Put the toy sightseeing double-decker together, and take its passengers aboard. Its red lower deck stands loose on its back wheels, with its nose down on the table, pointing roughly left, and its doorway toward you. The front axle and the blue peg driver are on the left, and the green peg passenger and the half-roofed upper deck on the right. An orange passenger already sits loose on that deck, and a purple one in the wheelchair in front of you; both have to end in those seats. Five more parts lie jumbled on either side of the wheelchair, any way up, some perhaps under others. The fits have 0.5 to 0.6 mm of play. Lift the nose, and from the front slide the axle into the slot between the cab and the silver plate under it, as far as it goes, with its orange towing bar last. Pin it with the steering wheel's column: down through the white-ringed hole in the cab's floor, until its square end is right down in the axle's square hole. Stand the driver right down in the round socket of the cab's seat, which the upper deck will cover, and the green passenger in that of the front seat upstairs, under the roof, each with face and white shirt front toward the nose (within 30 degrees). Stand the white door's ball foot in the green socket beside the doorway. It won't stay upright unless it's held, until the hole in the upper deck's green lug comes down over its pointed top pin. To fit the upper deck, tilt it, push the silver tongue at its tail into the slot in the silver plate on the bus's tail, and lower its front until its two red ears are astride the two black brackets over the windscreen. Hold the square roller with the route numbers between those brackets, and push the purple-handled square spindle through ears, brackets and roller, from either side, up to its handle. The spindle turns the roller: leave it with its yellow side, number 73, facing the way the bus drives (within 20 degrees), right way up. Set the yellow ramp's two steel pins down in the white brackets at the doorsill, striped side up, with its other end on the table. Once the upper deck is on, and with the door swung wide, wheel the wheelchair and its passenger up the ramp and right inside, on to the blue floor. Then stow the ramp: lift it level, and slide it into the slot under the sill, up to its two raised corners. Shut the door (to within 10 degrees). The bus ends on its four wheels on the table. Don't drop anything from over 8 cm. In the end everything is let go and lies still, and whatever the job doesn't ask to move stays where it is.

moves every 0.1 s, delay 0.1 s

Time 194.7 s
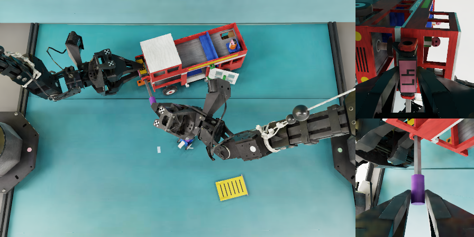C573 R483681312426536558555581521013 L478680337593517534516401505017

R498497514500502501490
R497498516500501501490
R496498516
R496498515499501501490
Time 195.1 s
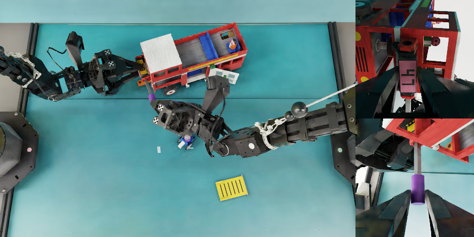C573 R483681314426535558555580522013 L478680337593517533516401505017

R496498514
R495499512498500501490
R495499511
R495499511
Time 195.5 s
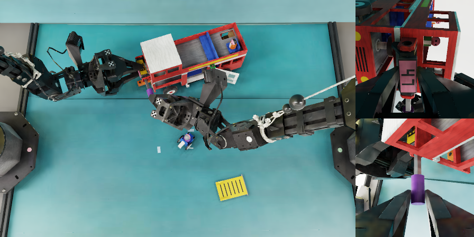C573 R482681318426535557555580522013 L478680337593517533516401505017

R496499508
R496498508
R497498511
R499497513500502502490
